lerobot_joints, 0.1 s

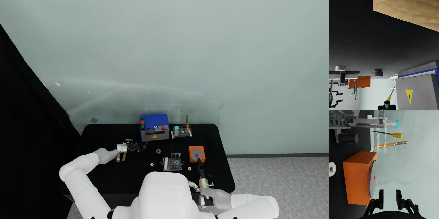R joints 44 61 -107 -109 7 47 -63, 430 -241 106, 99 6 -8, 8 3 100, 24. L joints -81 48 121 -66 101 21 40, 526 166 100, 32 -83 -45, 93 36 0, 19. Camera -103 12 1194, 69 0 -73, 3 -100 2
{"right_j1.pos": 43.7, "right_j2.pos": 61.3, "right_j3.pos": -106.9, "right_j4.pos": -109.1, "right_j5.pos": 7.0, "right_j6.pos": 47.3, "right_j7.pos": -63.1, "right_grip.pos": 35, "left_j1.pos": -80.7, "left_j2.pos": 48.3, "left_j3.pos": 121.3, "left_j4.pos": -65.8, "left_j5.pos": 100.8, "left_j6.pos": 20.9, "left_j7.pos": 40.3, "left_grip.pos": 27}

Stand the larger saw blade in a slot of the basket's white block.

{"right_j1.pos": 36.9, "right_j2.pos": 56.3, "right_j3.pos": -103.7, "right_j4.pos": -102.3, "right_j5.pos": 9.9, "right_j6.pos": 44.9, "right_j7.pos": -69.0, "right_grip.pos": 35, "left_j1.pos": -80.7, "left_j2.pos": 48.3, "left_j3.pos": 121.2, "left_j4.pos": -65.7, "left_j5.pos": 100.8, "left_j6.pos": 20.9, "left_j7.pos": 40.4, "left_grip.pos": 0}
